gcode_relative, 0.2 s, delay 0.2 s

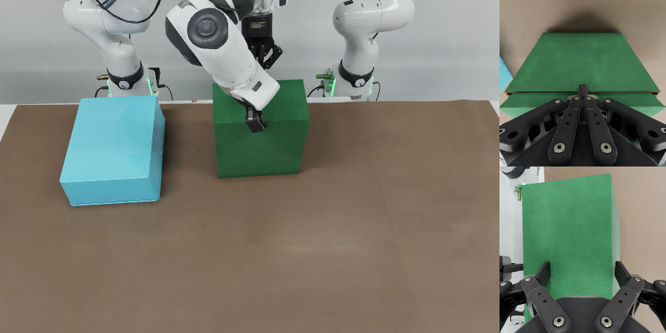R 404 35 234, -34 32 -88, 94 3 -35, 88. L 307 30 245, 36 2 -93, -5 100 1, 0. Camera 1052 -30 889, -59 4 -81, 4 100 2

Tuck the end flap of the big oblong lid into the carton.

T1 G91 G1 X0.0 Y0.0 Z0.0 A0.0 B0.0 C0.0 S86.6
T2 G91 G1 X-0.1 Y0.1 Z-0.3
